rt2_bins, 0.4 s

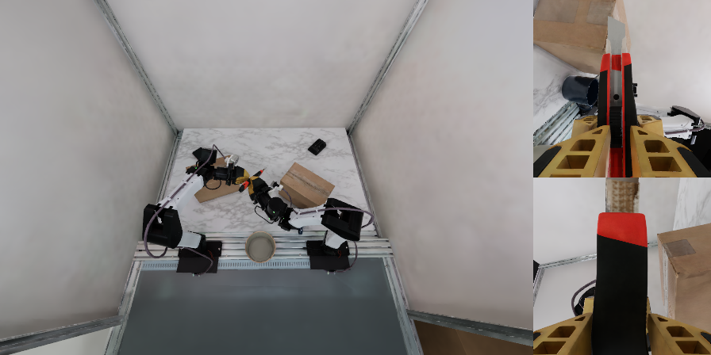R 249 58 228, 83 56 7, -7 23 -97, 38. L 267 77 237, -2 -97 -24, 6 -24 97, 13. Camera -157 1 984, 49 -1 -87, -1 -100 1

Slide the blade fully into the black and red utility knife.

0 128 128 128 128 128 128 255 128 127 128 129 128 128 218
